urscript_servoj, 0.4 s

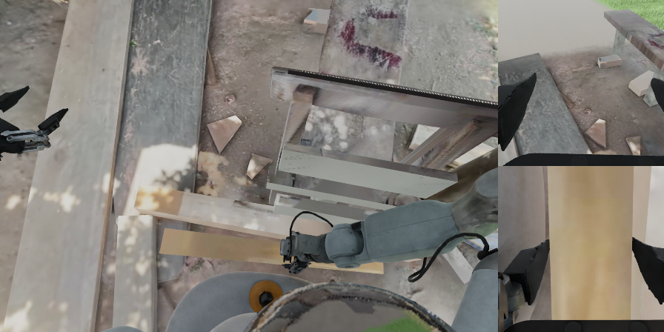R joints -155 -59 64 112 62 -16 9, 242 -48 190, 0 40 -91, 100 -1 0, 68. L joints 118 -35 -110 -113 -71 32 38, 420 457 720, 89 -37 -26, -38 -92 0, 92. Camera 125 52 1233, 36 3 -93, 9 -100 0
servoj([-2.7125, -1.0243, 1.1149, 1.9521, 1.0749, -0.2767, 0.1538]) # right
rq_move(67) # right
servoj([2.0678, -0.6110, -1.9216, -1.9778, -1.2423, 0.5532, 0.6651]) # left
rq_move(0) # left

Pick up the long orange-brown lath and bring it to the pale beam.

servoj([-2.7082, -1.0242, 1.1138, 1.9512, 1.0755, -0.2722, 0.1533]) # right
rq_move(182) # right
servoj([2.0679, -0.6135, -1.9139, -1.9800, -1.2399, 0.5471, 0.6645]) # left
